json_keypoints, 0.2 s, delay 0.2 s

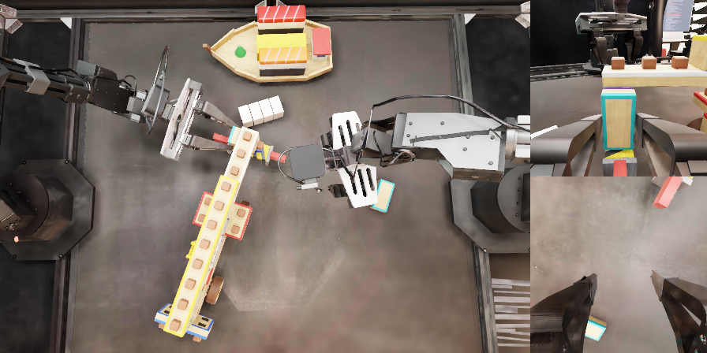R 58 -103 97, -5 25 -97, 98 18 0, 53. L 126 78 94, -34 -94 -1, -94 34 -1, 30. Camera -29 15 697, 13 0 -99, -1 -100 0
{"right": {"points": [63.1, -133.1, 213.4, 22.0, -109.5, 97.3, 93.4, -96.2, 97.4]}, "left": {"points": [166.7, 190.7, 95.2, 102.1, 86.5, 93.9, 149.5, 69.3, 94.5]}}

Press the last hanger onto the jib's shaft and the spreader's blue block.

{"right": {"points": [51.6, -147.1, 220.3, 12.3, -151.7, 101.2, 77.3, -118.3, 100.9]}, "left": {"points": [166.8, 190.6, 95.2, 116.2, 81.3, 94.1, 135.0, 74.4, 94.4]}}
